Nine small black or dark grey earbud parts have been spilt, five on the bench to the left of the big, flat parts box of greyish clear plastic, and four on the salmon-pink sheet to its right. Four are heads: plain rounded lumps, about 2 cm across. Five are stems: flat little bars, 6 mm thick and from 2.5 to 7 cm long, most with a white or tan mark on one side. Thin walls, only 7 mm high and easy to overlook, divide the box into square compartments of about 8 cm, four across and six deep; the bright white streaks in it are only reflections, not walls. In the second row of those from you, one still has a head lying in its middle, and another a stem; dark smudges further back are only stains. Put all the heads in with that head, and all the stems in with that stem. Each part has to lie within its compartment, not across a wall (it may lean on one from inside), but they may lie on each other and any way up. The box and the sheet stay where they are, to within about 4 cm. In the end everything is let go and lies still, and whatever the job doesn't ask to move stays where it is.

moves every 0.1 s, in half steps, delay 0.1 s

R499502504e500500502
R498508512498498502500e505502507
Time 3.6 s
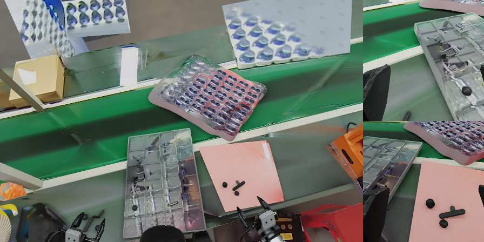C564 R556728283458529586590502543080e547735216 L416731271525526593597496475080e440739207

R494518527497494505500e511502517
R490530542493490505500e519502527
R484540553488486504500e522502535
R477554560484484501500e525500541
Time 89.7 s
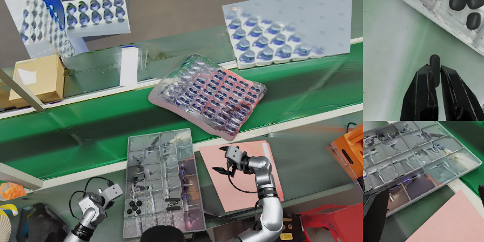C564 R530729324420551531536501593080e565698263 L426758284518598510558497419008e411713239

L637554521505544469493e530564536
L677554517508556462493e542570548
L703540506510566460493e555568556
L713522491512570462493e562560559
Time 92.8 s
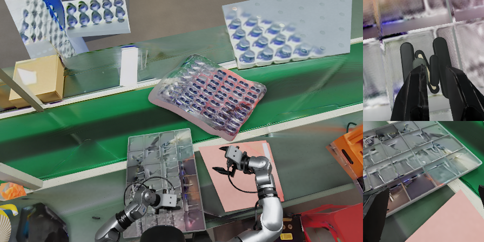C564 R530729324420551531536501593080e565698263 L488772285559580494491499400017e429733254

L498504500
hold
L500466500503494495500
L502428500504490489500
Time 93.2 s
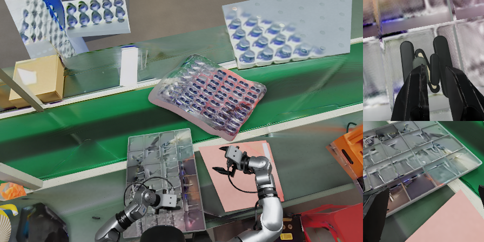C564 R530729324420551531536501593080e565698263 L487772285559581495492500400016e429733253

L472404502509482480533
L444402503510476472533
L452434504509482478522
L485456506508494487505
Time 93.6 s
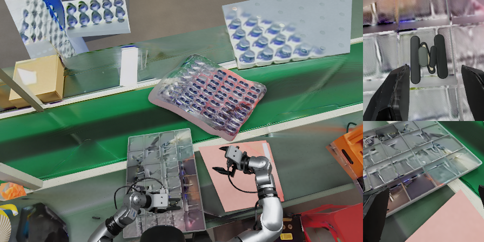C564 R530729324420551531536501593080e565698263 L481760285566575505504504400047e424731248

L503480506505502495500
L500492500
L500494500
L500496500
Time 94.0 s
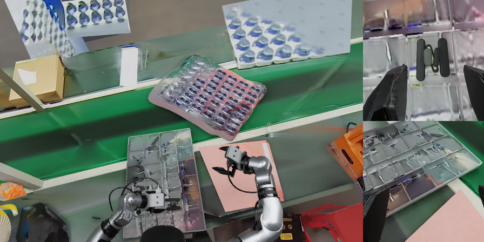C564 R530729324420551531536501593080e565698263 L480756286569572508505506400049e422730246

hold
hold
hold
L496498503500496498500e500502498
L491500509499490494500e500506490
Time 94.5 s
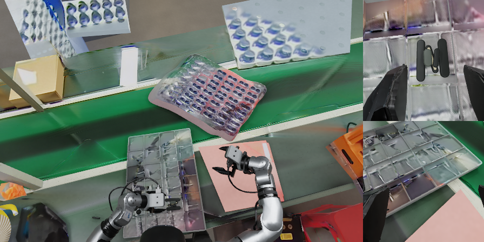C564 R530729324420551531536501593080e565698263 L480756286569572508505507400049e422731246

L483502521498480490500e501512480
L468504531498468486500e503516469
L452508542498454484500e506520459
L430512545497444482500e506522448
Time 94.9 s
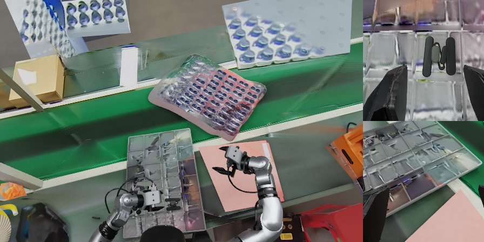C564 R530729324420551531536501593080e565698263 L477756289571568516518504402049e422732242

L408518545495436483500e509520442
L383524539496428485500e510516434
L360532526494422489500e511512429
L341538507493420495500e512506425
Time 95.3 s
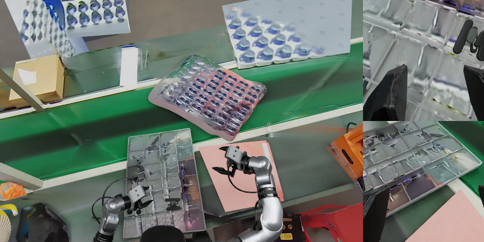C564 R530729324420551531536501593080e565698263 L461760295567562540554497416049e424735231

L328542485492418499500e514502423
L319540460492418503500e516496423
L322538437491422507500e517490426
L332530421490428512500e516486433
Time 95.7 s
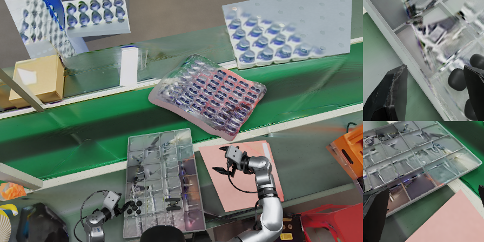C564 R530729324420551531536501593080e565698263 L432768291542565563587493451049e426736218

L348522413490436514500e515484441
L373514415492446511500e513482451
L401508427492460511500e510484462
L435504447493474507500e506488477
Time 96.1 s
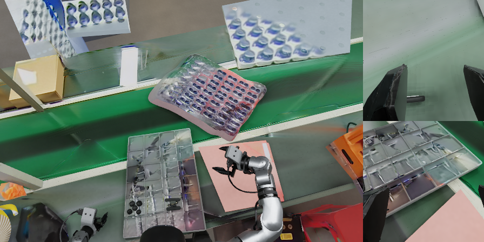C564 R530729324420551531536501593080e565698263 L408772277513570570599497484049e429733209

L467504469497486505500e504494487
L485506480496494503500
L494508485
L496508486
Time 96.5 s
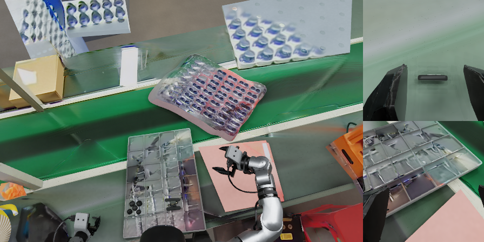C564 R530729324420551531536501593080e565698263 L402771274506571571600500492049e429733207

L496506488
L496506488
L496506490
L497504494
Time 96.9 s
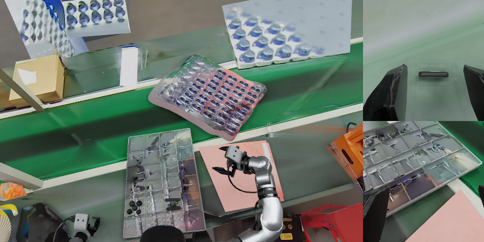C564 R530729324420551531536501593080e565698263 L402772273505571570600500492049e429732206

hold
hold
hold
L503514506500502500500
L506528511500504500500
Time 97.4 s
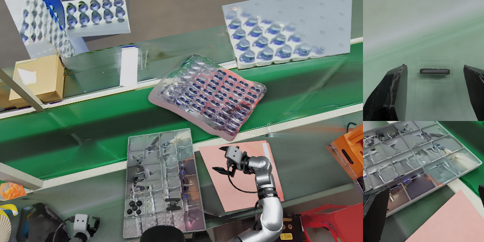C564 R530729324420551531536501593080e565698263 L402772272505572569600500493049e429732206

L506538509
L503542506
L502536500
L502528500
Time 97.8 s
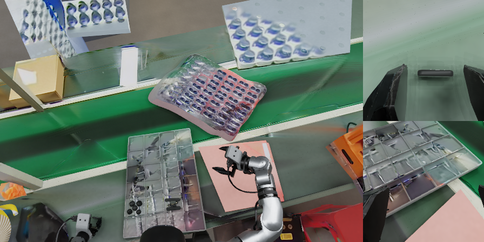C564 R530729324420551531536501593080e565698263 L402778273506572569600499492049e430734208

L502516500500502500460
L502510502500502500460
L504506501498502500463
L504504501498502500469
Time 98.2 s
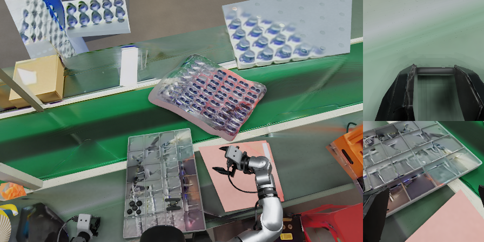C564 R530729324420551531536501593080e565698263 L402780274506571570600499491032e430735209

L504504499498502500469
L504504499498502500469
L504468499497504507490
L504432499496508513490
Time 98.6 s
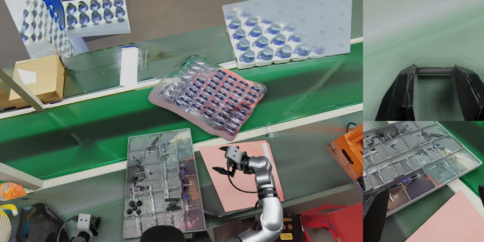C564 R530729324420551531536501593080e565698263 L402780274506572569600500491032e430734208

L529406516496514527490
L552400532499518535490
L547434529502514524490
L524468512500508512490
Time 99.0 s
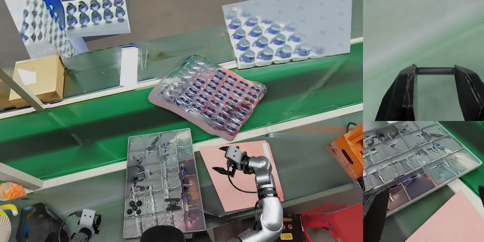C564 R530729324420551531536501593080e565698263 L407766276502574567597514482032e428731206

L502492502
L498496500
L498496500
L496496503
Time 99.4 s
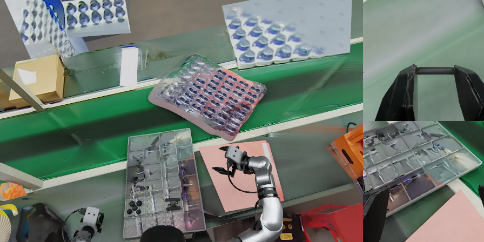C564 R530729324420551531536501593080e565698263 L409764277501575566597516481032e428730206

L496496503
L496496501
L498498500
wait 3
L507502505502502498490e500502502
L527506516501510494490e500508510
L557514529502520488490e499514520
L590524543501532482490e501520530
L619526550502542477490e500524538
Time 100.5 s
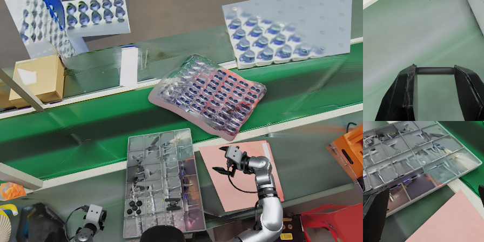C564 R530729324420551531536501593080e565698263 L416765282510573568595513472032e427732209

L644526552502552475490e502526548
L663522547502560473490e503526554
L676516535500566476490e503524560
L679510520501570480490e504522562
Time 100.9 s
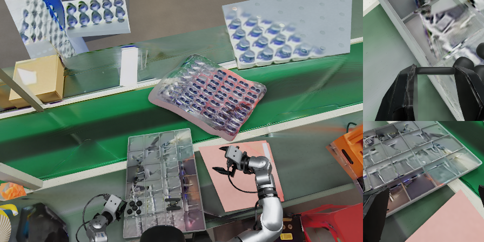C564 R530729324420551531536501593080e565698263 L437767291536568564585504447032e427736217

L677506504499572484490e506518562
L666502488500572486490e506514562
L648502475498568490490e507510558
L626502466499562494490e508506549
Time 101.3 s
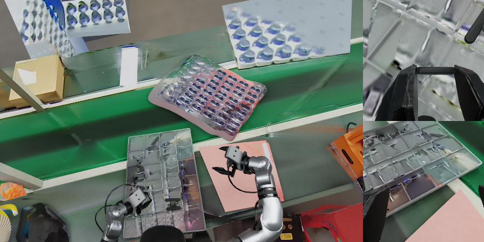C564 R530729324420551531536501593080e565698263 L465767293564563544557500418032e428739227

L602502464500554498490e507504543
L580502467500544498490e505502534
L553502475500530498490e506502523
L532502485498516498490e504502512
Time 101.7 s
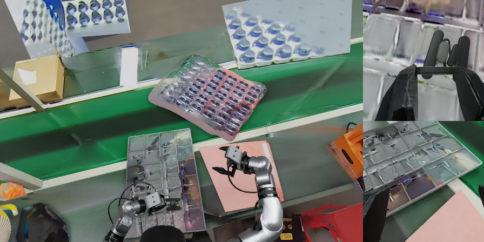C564 R530729324420551531536501593080e565698263 L481767288575562524530500405032e428739234

L517500491498508498490
L514498496
L510498496
L510496496
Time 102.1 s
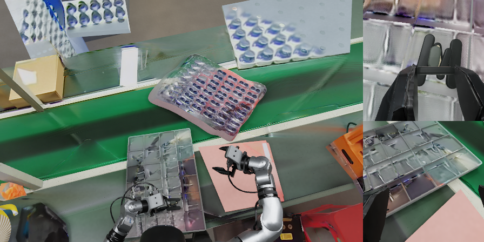C564 R530729324420551531536501593080e565698263 L482767287575562522528500404032e428739235

L510496496
L508496499
L506498499
L504498499
hold
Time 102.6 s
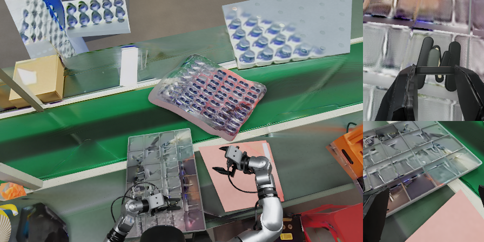C564 R530729324420551531536501593080e565698263 L483767287575562521527500404032e429739236

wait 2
L502508498499506506490
L501514496496514515490
L499522496495518521490
L493528495494518525490
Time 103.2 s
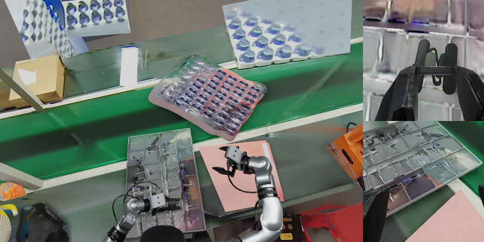C564 R530729324420551531536501593080e565698263 L484768287574566515520500402032e429739239

L493532495497512517490
L493534497498504511490
L494526499
L496518503
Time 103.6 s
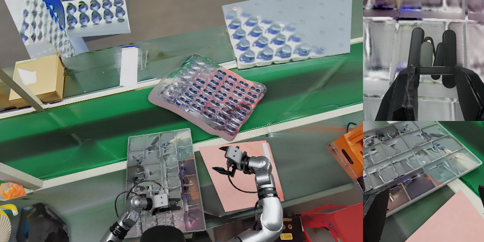C564 R530729324420551531536501593080e565698263 L484772286570571509514498401032e429738242

L496510503502500502514
L496508503500498502509
L494508501501498504507
L496504503
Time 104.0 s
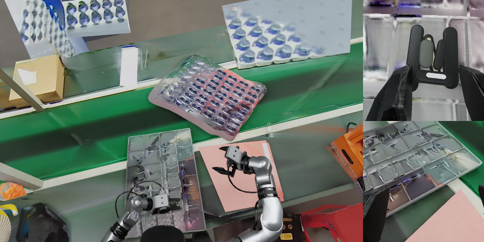C564 R530729324420551531536501593080e565698263 L484773286570571509514499401041e429738241

L494504503
L494502503
L496466503
L496430503
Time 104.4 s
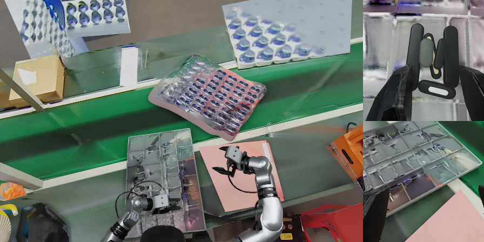C564 R530729324420551531536501593080e565698263 L483773286569572509514499401041e428738241

L473400498502500489539
L452394491502500477539
L436394490504500471527
L438388494507500468508
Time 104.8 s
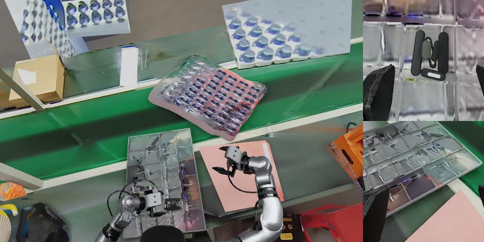C564 R530729324420551531536501593080e565698263 L476757285574567510515498401078e424734240

L462422500506500477500
L482456503506500487500
L498484500503502495500
L498494500
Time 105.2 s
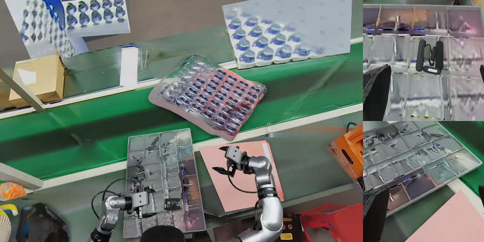C564 R530729324420551531536501593080e565698263 L471748285579559512516500401079e421732237

L500496498
L500496498
hold
hold
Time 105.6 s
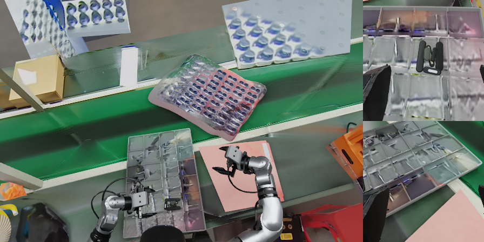C564 R530729324420551531536501593080e565698263 L471747285580559512515500401079e421732237

hold
hold
hold
hold
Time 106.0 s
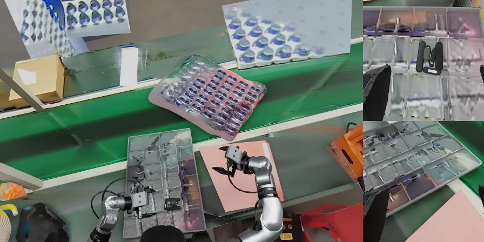C564 R530729324420551531536501593080e565698263 L471747284580559512515500401079e420732237

hold
hold
hold
hold
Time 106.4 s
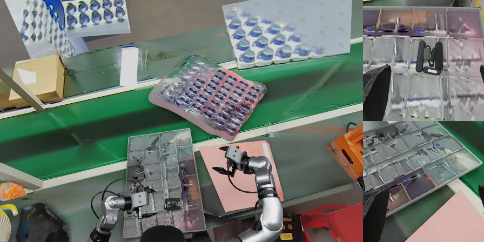C564 R530729324420551531536501593080e565698263 L471747284580559512515500401079e420732237

hold
hold
hold
hold
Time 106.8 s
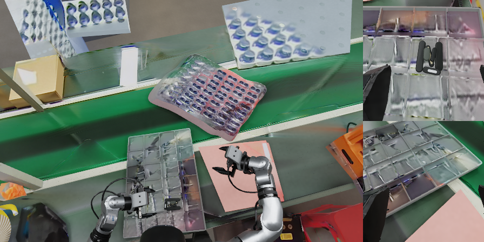C564 R530729324420551531536501593080e565698263 L471747284580559512515500401079e420732237

done
